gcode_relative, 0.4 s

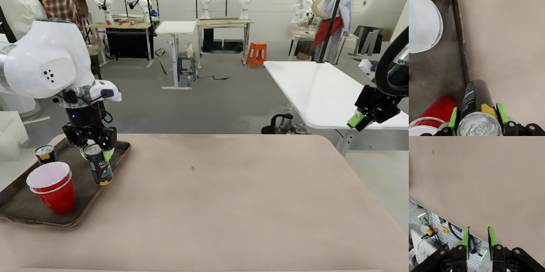R 454 -447 251, -9 53 -84, 14 -83 -54, 30. L 425 264 158, 0 0 -100, -17 -98 0, 53. Camera -90 -35 569, 83 0 -55, 0 -100 1

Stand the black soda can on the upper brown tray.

T1 G91 G1 X0.0 Y0.0 Z0.0 A0.0 B0.0 C0.0 S30.3
T2 G91 G1 X22.8 Y39.9 Z-2.3 A0.0 B0.0 C0.0 S12.5
